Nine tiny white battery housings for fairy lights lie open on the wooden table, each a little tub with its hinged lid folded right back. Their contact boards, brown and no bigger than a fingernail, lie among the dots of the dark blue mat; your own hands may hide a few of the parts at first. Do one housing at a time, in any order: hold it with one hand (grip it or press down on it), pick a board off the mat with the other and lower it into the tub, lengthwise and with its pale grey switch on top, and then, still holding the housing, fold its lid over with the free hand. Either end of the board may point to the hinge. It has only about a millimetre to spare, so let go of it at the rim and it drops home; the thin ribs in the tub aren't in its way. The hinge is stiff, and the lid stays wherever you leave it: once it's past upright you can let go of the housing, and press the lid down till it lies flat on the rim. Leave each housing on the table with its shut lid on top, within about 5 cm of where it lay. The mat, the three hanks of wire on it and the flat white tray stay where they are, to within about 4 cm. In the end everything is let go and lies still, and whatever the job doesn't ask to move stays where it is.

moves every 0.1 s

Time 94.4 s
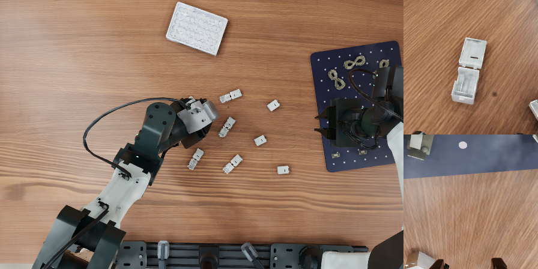C590 R571712258459591503495502400024 L505714268570557544552502414034

R573512523496538502500 L491505497499511498500
R571512523496537502500 L500507492497508498500
R548516515497527503500 L504509490496506499500
R526519507497517503500 L503511490495504499500
R507517501497508503500 L502511491495503499500
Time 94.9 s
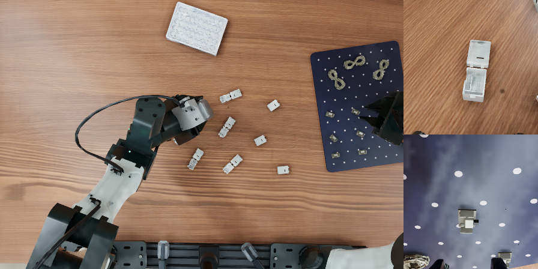C590 R596714264465592519458503409024 L503713269573555540547503412034

R498514500497504503500 L501511492495503499500
R495512500497502503500 L501509493496502500500
R495512499497501504500 L500505496497501500500
R495512499497501504500 L500502498
R495512499497501503500
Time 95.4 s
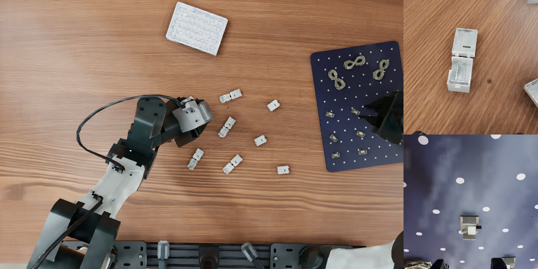C590 R596716264464591518457501410024 L504715267574557537545500410034

R496509499498501503500
R496504500
R497503499
R498502499
R499502499
